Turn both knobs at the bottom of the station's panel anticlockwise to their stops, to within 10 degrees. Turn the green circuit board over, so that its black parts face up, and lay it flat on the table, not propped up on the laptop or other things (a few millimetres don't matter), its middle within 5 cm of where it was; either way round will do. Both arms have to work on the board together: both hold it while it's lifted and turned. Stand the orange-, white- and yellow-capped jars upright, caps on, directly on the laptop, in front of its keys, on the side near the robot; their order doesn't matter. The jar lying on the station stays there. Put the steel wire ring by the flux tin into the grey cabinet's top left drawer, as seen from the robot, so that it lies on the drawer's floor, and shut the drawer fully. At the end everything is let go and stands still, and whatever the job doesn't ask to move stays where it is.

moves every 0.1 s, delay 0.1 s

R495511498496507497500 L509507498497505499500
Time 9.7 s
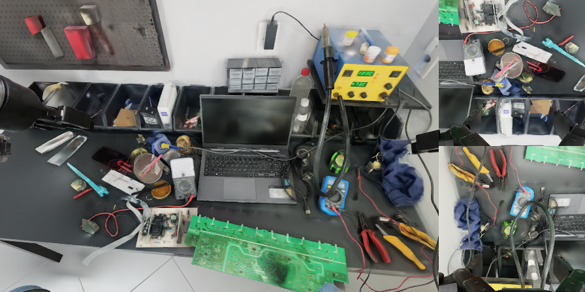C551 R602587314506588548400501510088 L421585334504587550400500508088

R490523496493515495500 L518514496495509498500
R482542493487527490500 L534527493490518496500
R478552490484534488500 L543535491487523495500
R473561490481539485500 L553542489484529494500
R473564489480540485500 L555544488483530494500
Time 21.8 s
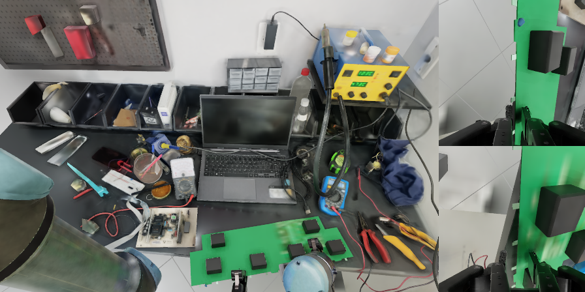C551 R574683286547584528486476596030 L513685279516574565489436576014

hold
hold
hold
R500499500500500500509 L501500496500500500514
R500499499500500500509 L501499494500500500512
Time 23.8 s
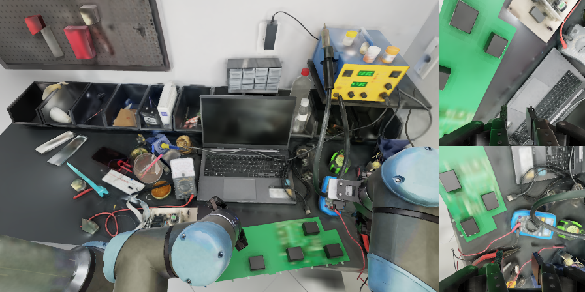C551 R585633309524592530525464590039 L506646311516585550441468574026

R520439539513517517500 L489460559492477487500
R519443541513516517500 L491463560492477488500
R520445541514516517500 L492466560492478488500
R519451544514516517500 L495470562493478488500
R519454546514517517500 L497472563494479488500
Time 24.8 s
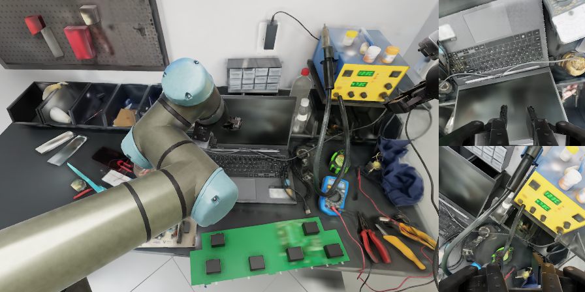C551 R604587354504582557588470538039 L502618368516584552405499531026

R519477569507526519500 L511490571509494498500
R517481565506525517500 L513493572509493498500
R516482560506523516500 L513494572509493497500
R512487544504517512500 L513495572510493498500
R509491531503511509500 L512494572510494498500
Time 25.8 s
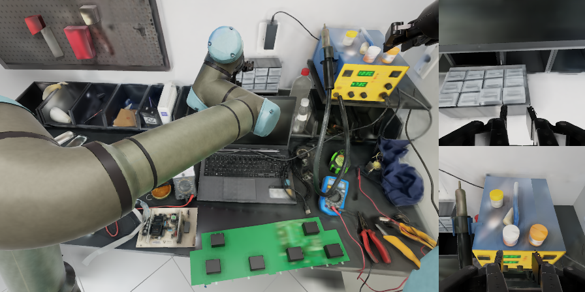C551 R613575390505577564600500491039 L512611427510566575401500513026

L501501507
L500501501
hold
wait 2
R498501511500500500509 L500511507500500500520
R496502523500500500509 L501520513500499500520
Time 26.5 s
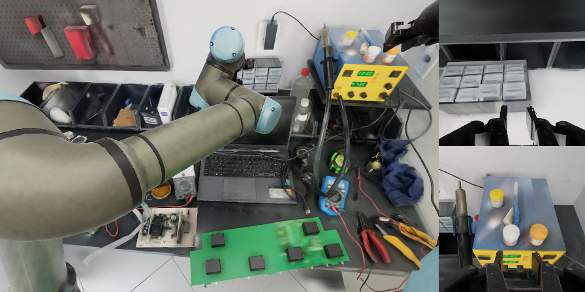C551 R613575390505577564600500491039 L512611431509564576401500512026

R494504538500500500508 L503530519500499500519
R494504544 L504533520500499500505
R493505548 L503535522
R493505548 L503534522500499500500
R492506547 L503526518
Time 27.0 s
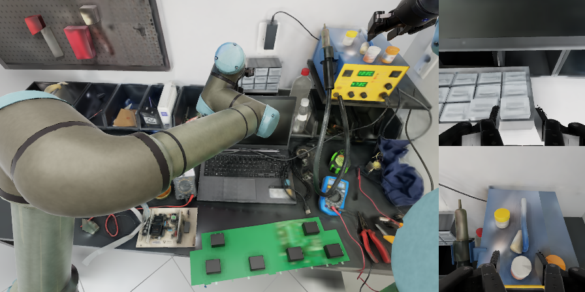C551 R610576408505576564600500491047 L513625439508564576401500510046

R492506547 L503518514
R492506546 L501510511
R493506545 L501507511
R495509533 L501505510
R498511521 L501505510
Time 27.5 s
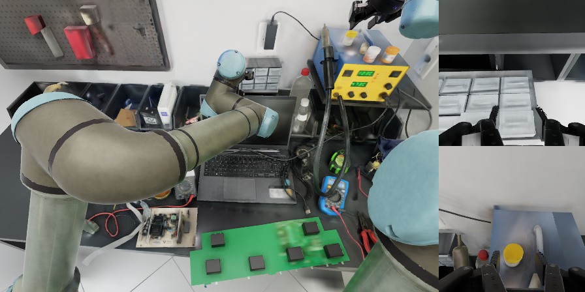C551 R607577427505576564600500491047 L514631445508564576400500510046

R500514510 L501504506
R500515508 L500502502
R500518506
R500519505
R501513503
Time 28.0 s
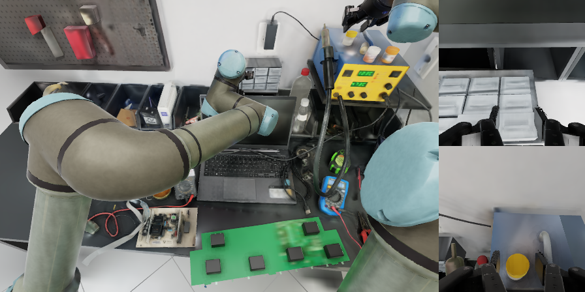C551 R606583433505576564600500491047 L514633448508564576400500510046

R501507501
R501504501
R501504501
R500503500
hold
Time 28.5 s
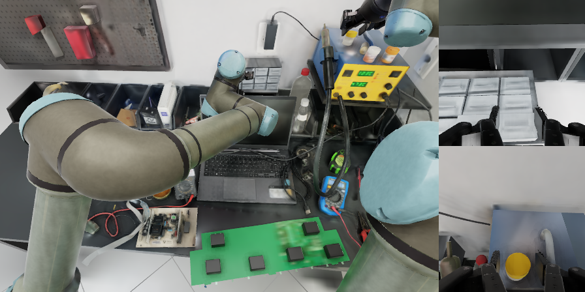C551 R606585434505577564600500491047 L514633447508564576400500510046

hold
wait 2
R500499502
R501498504
R501498503
R500500502
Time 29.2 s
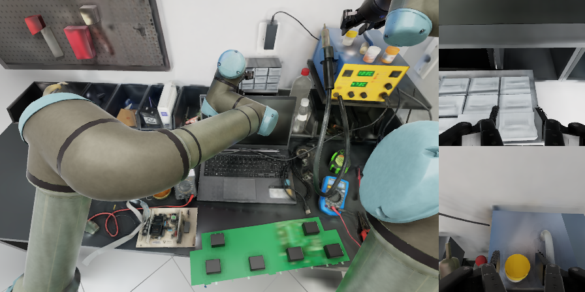C551 R606585434505577564600500491047 L514633447508564576400500510046

hold
hold
R499501500500500500460 L500500500500499500460
R499501500500500500460 L500500500500499500460
R499501500500500500460 L500500500500500500460
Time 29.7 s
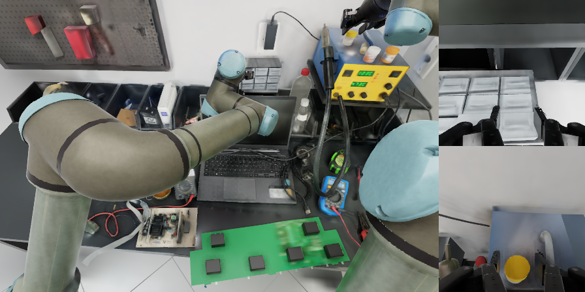C551 R606585434505577564600500491039 L514633447507564576400500509037

R500501500500500500470 L500500501500500500470
R500501500500500500470 L500500501500500500470
R500501500500500500470 L500500501500499500470
hold
hold
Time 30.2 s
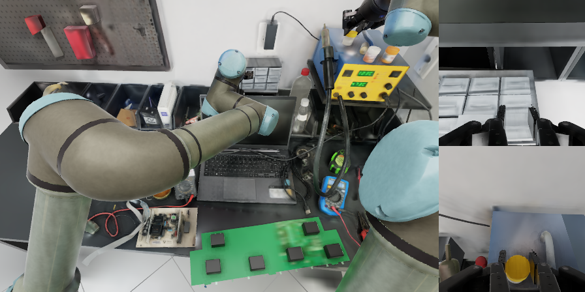C551 R606585434506576564600500491031 L514632448507564576400500509030

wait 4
R500489500 L500501494
R500479500 L499501488
R500466500 L498500484
R500465500 L498498484
R499468494 L498498484
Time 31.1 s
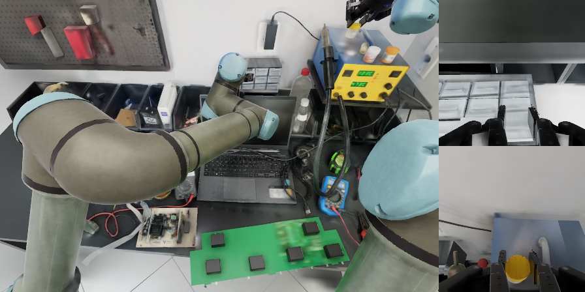C551 R606577434505577564600500491031 L514633444507564576400500509030

R499475487 L498497484
R497487464 L499497485
R495495445 L499497486
R493501429 L499497491
R493501427 L499497496
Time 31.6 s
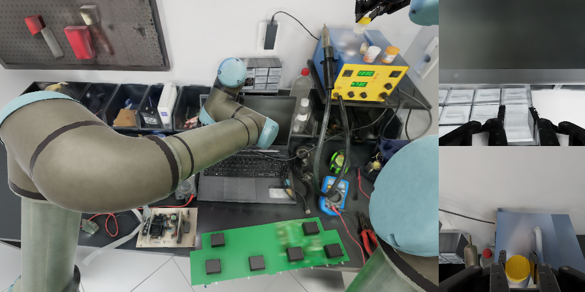C551 R604570420505577564600500491031 L514633437507564576400500509030

R492505428 L500497500
R490508431 L500497500
R483520441 L500497500
R477530450 L500497500
R469544462
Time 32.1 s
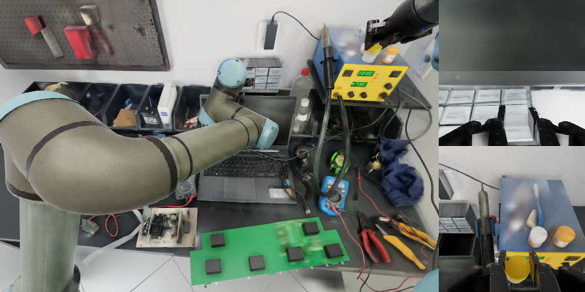C551 R600574391505577564600500491031 L513633437507564576400500509030

R466551467
R463556471
R463556471
R462555471
R463555471
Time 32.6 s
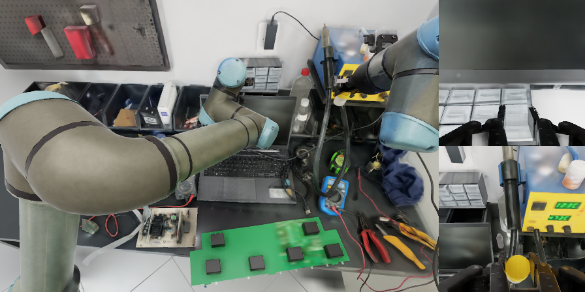C551 R583601374505577564600500491031 L513632437507564576400500509030

R464555472
R464555472
R466553475
R468552476
R468558478
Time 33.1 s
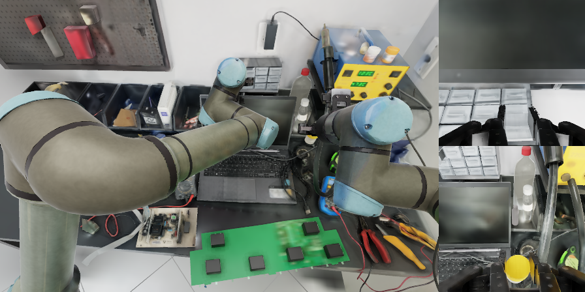C551 R567626362506577564600500491031 L513632437507564576400500509030

R466565477
R467569480
R469570482
R474564486
R477557489
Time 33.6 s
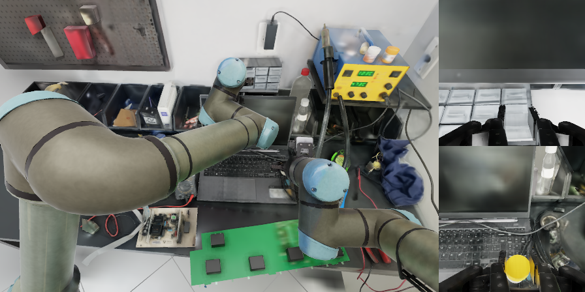C551 R552656352506576564600500491031 L514632437507564576400500509030

R486540493
R491530496
R497519498
R498518499
R499516500
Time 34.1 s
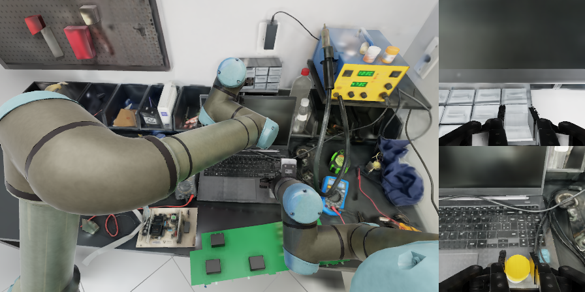C551 R547672350506577564600500491031 L514632437507564576400500509030

R499515500
R500509500
R500504500
R500500500
hold
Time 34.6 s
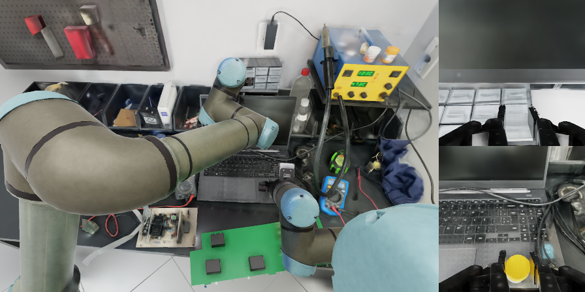C551 R546677350506577564600500491031 L514632437507564576400500509030

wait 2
R500500500
R500501500
R500502500
R500504500
R500504500
R500500500
hold
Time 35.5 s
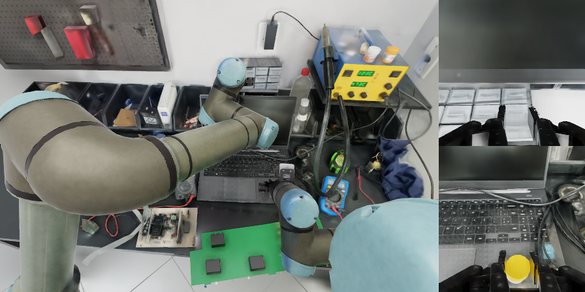C551 R546678350506576565600500491031 L514632437507564576400500509030

R500499500
hold
hold
hold
hold
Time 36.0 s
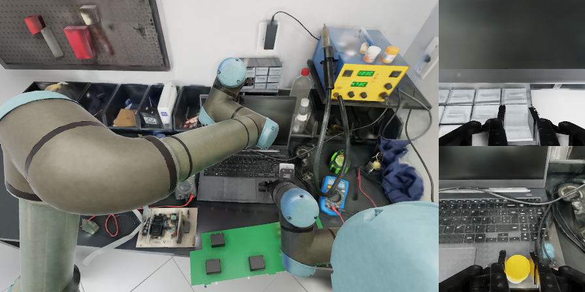C551 R546678350506577564600500491031 L514632437507564576400500509030

R500499500501500500514 L500500500500500500520
R500500500501500500513 L500501500500500500520
R500500500500500500513 L500501500500500500520
R500502499499500500509 L500500500500500500513
hold
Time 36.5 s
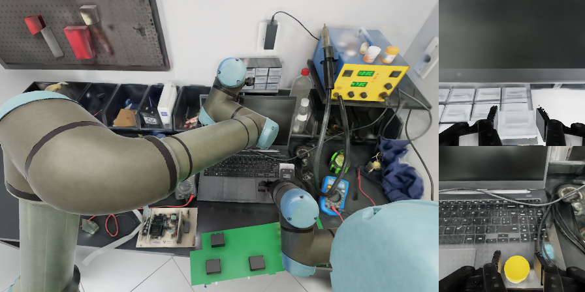C551 R546678350506576564600500491044 L514632437507564576400500509050

hold
hold
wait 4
R500490497 L499492492
R499480495 L498484484
R500468494 L494479474
